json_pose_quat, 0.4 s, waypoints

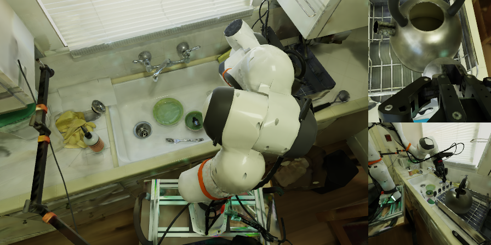R 486 -258 250, 10 -59 -80, -98 -21 3, 16. Camera -174 107 1075, 45 0 -89, 0 -100 0
{"arm": {"position": [0.486, -0.258, 0.250], "rotation": [0.212, 0.741, -0.591, 0.237], "gripper": 0.016}}

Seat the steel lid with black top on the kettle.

{"arm": {"position": [0.523, -0.331, 0.281], "rotation": [0.179, 0.793, -0.513, 0.275], "gripper": 0.000}}
